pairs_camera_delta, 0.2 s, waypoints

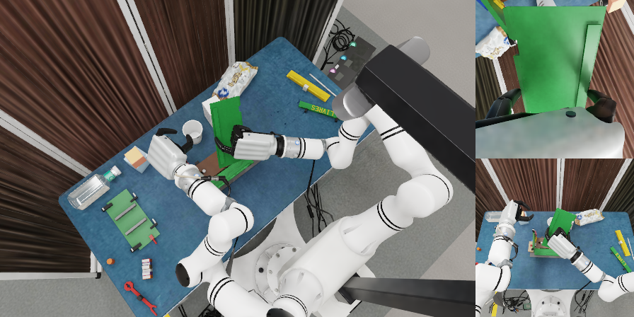R -19 -71 946, -56 -46 69, -83 32 -46, 90, tips -7 48 131, -8 154 137, -15 88 81, -33 87 76, -52 92 73. L -150 -65 870, 30 -54 79, -93 -36 11, 26, tips -7 73 137, -5 123 144, 6 89 89, 23 90 84, 42 97 82. Camera 1201, 0 -33 -94

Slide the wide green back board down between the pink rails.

R: position x=-16 y=+0 z=-14 rotation rx=+2.6 ry=-2.6 rz=-0.1 grip=-45 thumb thumb_x=+0 thumb_y=+0 thumb_z=+0 index index_x=+0 index_y=+0 index_z=+0 | L: position x=+9 y=-7 z=-1 rotation rx=-5.7 ry=+6.3 rz=-1.1 grip=+6 thumb thumb_x=+0 thumb_y=+0 thumb_z=+0 index index_x=+0 index_y=-1 index_z=+0 middle middle_x=+0 middle_y=+0 middle_z=+0 little little_x=+0 little_y=+0 little_z=+0
